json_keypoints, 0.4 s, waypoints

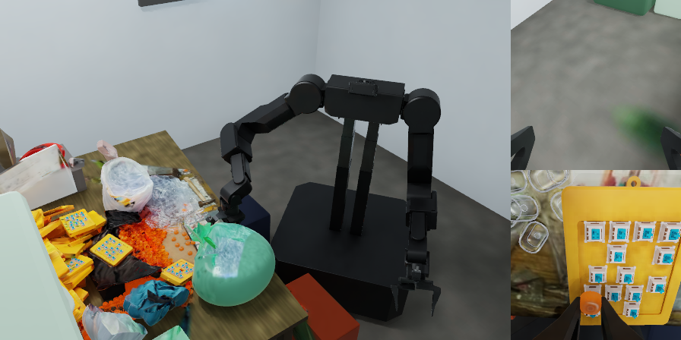R 406 -405 43, -1 0 -100, -61 -80 0, 16. L 609 279 78, 83 9 -55, 1 -99 -15, 99. Base. Camera 1624 100 1222, -78 -26 -56, -32 95 0
{"right": {"points": [406.9, -404.3, 163.0, 417.1, -390.3, 42.9, 395.5, -418.7, 43.1]}, "left": {"points": [509.5, 268.6, 143.8, 609.7, 220.5, 69.0, 608.9, 338.4, 87.2]}, "base": [0.0, 0.0, 0.000]}

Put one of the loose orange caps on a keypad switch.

{"right": {"points": [405.9, -404.3, 158.2, 414.8, -391.6, 38.1, 395.0, -417.5, 38.3]}, "left": {"points": [509.6, 268.5, 143.9, 609.8, 220.5, 69.0, 608.8, 338.4, 87.1]}, "base": [-0.2, 0.2, 0.000]}
